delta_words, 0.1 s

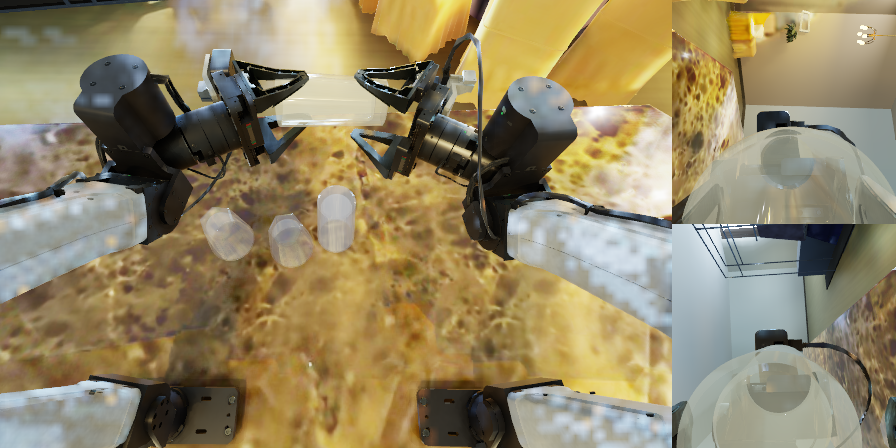R 38 315 298, -86 2 50, 0 100 -4, 95. L -45 309 305, 88 3 47, 1 -100 3, 64. Camera 544, 1 92 40, 100 -1 0

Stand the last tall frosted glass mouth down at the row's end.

R left 5 up 6 away 7 tipaway 1 cw 1 open 1 L left 1 up 4 away 1 tipaway 1 close 7
